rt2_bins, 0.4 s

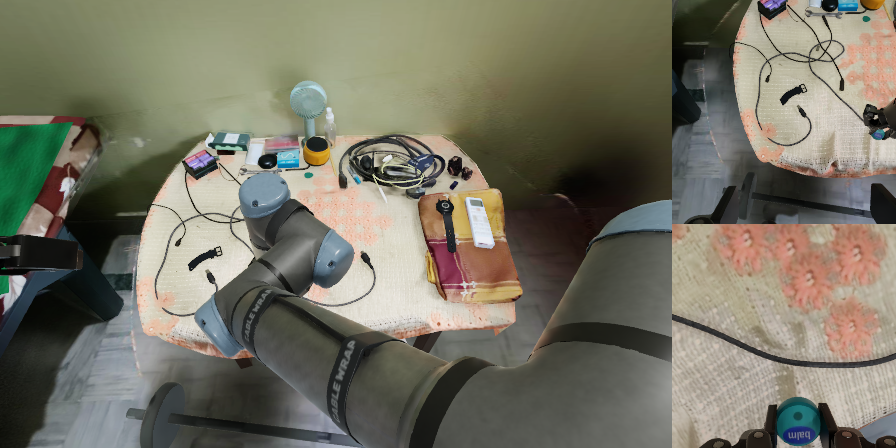R 517 85 58, -1 0 -100, -44 -90 0, 31. L 374 310 421, 48 -2 -88, 0 -100 2, 88. Camera 146 -4 762, 62 -3 -79, -4 -100 0

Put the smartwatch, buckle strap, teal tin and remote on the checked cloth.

0 165 26 132 127 127 84 255 128 128 128 128 128 128 0
